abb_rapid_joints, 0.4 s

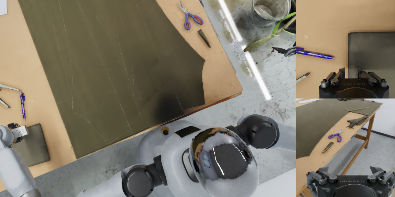R joints -130 35 109 92 39 -22 -76, 309 -576 182, 70 41 -58, 52 -86 1, 102. L joints 155 -5 -107 -78 10 -14 66, 395 696 22, 22 12 -97, -98 7 -21, 27. Camera 117 140 1267, 15 -6 -99, -38 -92 0
T_ROB_R: MoveAbsJ [-130.0,34.9,108.5,92.1,39.2,-21.8,-75.7], vmax, fine, tool0;
T_ROB_R: g_MoveTo 101.8;
T_ROB_L: MoveAbsJ [155.0,-4.6,-107.2,-77.8,9.9,-14.5,65.8], vmax, fine, tool0;
T_ROB_L: g_MoveTo 26.8;

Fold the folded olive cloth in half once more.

T_ROB_L: MoveAbsJ [155.0,-4.6,-107.0,-77.8,9.9,-14.4,65.7], vmax, fine, tool0;
T_ROB_L: g_MoveTo 0.0;
